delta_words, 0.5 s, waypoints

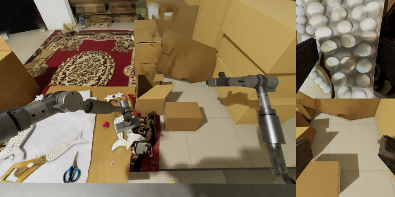R 405 547 652, 0 65 76, 100 -2 2, 78. L -140 889 528, -13 95 29, 91 0 41, 65. Base. Camera 955, 1 73 68, 100 -1 0

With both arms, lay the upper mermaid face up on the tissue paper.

R tipaway 0 L left 13 up 12 away 3 tipnear 1 cw 1 tipright 1 close 41 B500500500
